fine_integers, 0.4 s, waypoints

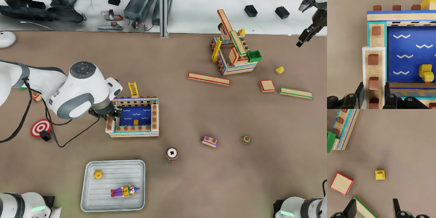R 720 -640 220, 0 0 -100, 60 -80 0, 57. L 374 234 95, 2 0 -100, 4 -100 0, 32. Camera 11 -1 904, 45 0 -89, 2 -100 1
72013,-64005,22043,-29809,-9880,66,5695,37352,23381,9503,-31409,-578,-293,3160

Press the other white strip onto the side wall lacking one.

72022,-63998,22044,-29820,-9901,82,5760,37915,23172,8849,-31496,-550,-440,33
